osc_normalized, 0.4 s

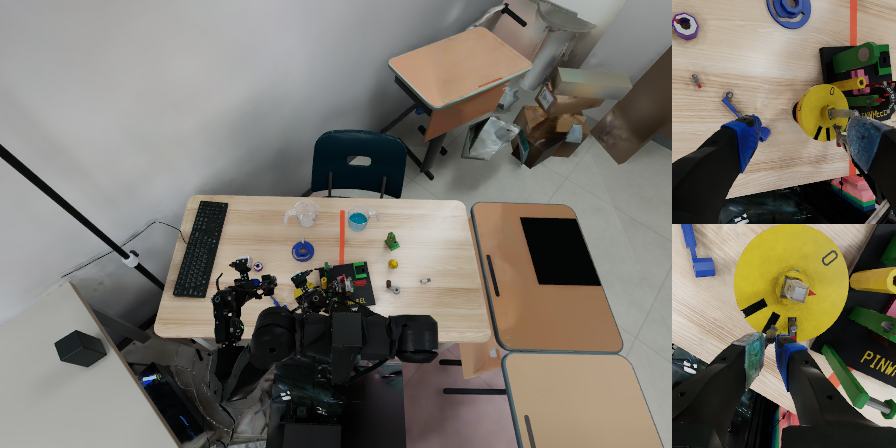R 193 116 112, 30 18 -94, 57 -82 2, 6. L 221 242 211, 57 -34 -75, -1 -91 41, 56. Camera -172 31 1268, 50 0 -87, 3 -100 2

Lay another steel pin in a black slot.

[0.023, 0.002, -0.060, 0.000, 0.000, 0.000, 1.00, 0.000, 0.000, 0.000, 0.000, 0.000, 0.000, -0.22]
